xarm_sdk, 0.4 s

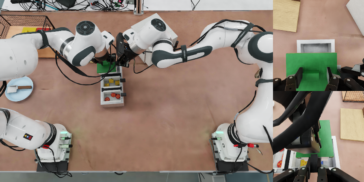R 391 130 207, -4 58 -82, 100 7 0, 17. L 391 200 206, 15 -6 -99, 5 -100 7, 54. Camera -90 27 1044, 34 0 -94, 0 -100 0
right.set_servo_cartesian([391.5, 129.8, 207.4, -179.7, -35.4, 93.6])
right.set_gripper_position(160)
left.set_servo_cartesian([390.9, 199.7, 206.4, 176.1, -8.2, 3.4])
left.set_gripper_position(510)

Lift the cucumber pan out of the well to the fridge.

right.set_servo_cartesian([392.5, 127.6, 204.9, -179.9, -34.9, 93.7])
right.set_gripper_position(2)
left.set_servo_cartesian([391.3, 214.2, 240.3, 176.2, -8.0, 4.8])
